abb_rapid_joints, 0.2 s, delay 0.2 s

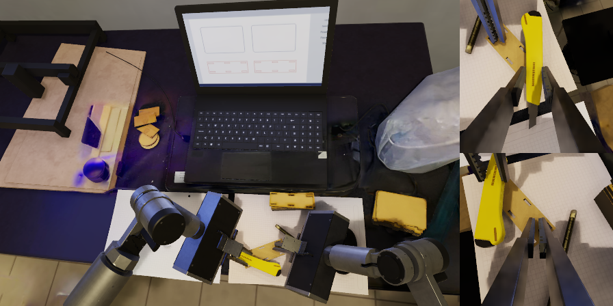R joints 148 -102 -117 -32 46 68 -57, 498 53 19, 14 57 -81, 97 -25 0, 5. L joints -126 -95 121 -68 -41 93 70, 464 124 34, -12 -45 -89, -96 26 0, 20. Camera 378 28 809, 39 20 -90, 14 -98 -15
T_ROB_R: MoveAbsJ [148.2,-102.4,-116.9,-31.7,46.4,67.8,-57.5], vmax, fine, tool0;
T_ROB_R: g_MoveTo 5.1;
T_ROB_L: MoveAbsJ [-125.9,-95.4,121.0,-68.0,-40.6,92.8,70.4], vmax, fine, tool0;
T_ROB_L: g_MoveTo 19.7;

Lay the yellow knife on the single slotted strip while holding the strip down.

T_ROB_R: MoveAbsJ [148.2,-102.4,-116.7,-31.7,46.2,67.8,-57.6], vmax, fine, tool0;
T_ROB_R: g_MoveTo 4.5;
T_ROB_L: MoveAbsJ [-125.9,-95.6,121.2,-67.6,-40.3,92.4,70.2], vmax, fine, tool0;
T_ROB_L: g_MoveTo 8.7;
